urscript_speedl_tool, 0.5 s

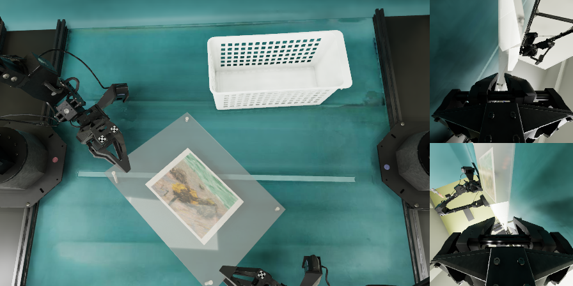R 23 628 -96, -79 37 48, 14 88 -46, 42. L -202 632 127, 63 39 -67, 46 -88 -7, 11. Camera 692, -1 96 27, 100 1 0

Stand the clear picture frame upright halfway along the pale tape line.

speedl(in_tool([-0.001, 0.002, 0.020, 0.01, 0.01, 0.02]), a=5) # right
rq_move(65) # right
speedl(in_tool([0.000, -0.001, 0.000, 0.00, 0.00, 0.00]), a=5) # left
rq_move(255) # left
